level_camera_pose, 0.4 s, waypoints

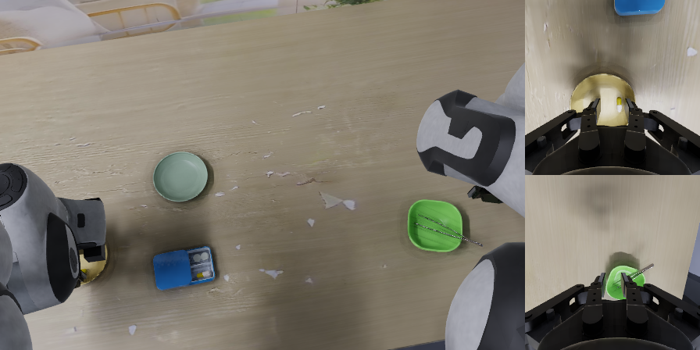R 339 850 368, 0 100 0, 21 0 -98, 24. L -314 954 264, 0 100 0, 15 0 -99, 37. Camera 983, 0 91 41, 100 0 0
R585713342500600500521500402024 L422739316500600500515500401037

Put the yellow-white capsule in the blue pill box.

L421738316499600500515500401037
